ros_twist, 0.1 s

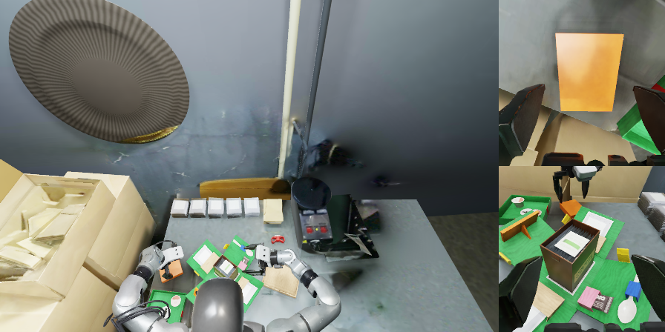R 275 -54 151, 12 93 -34, 99 -11 4, 81. L 288 271 52, 3 -11 -99, -92 -39 1, 79. Camera -50 -46 1071, 66 -4 -75, -4 -100 1

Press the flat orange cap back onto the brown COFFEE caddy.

right_twist: {linear: {x: 0.000, y: 0.000, z: 0.000}, angular: {x: 0.00, y: 0.00, z: 0.00}}
right_gripper: {position: 0.082}
left_twist: {linear: {x: -0.003, y: 0.003, z: -0.062}, angular: {x: 0.00, y: 0.00, z: 0.00}}
left_gripper: {position: 0.080}
